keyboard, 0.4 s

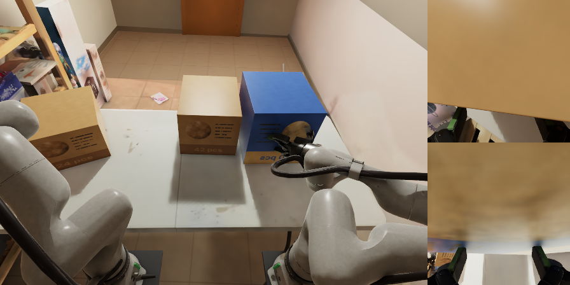R 300 759 737, -66 35 67, 51 86 5, 91. L -851 781 775, 16 84 52, 37 44 -82, 90. Camera 919, 3 72 69, 100 -5 0

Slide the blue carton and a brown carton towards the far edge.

R> a7 r3 w13 e1 L> a2 f15 w16 e1 l3 x1
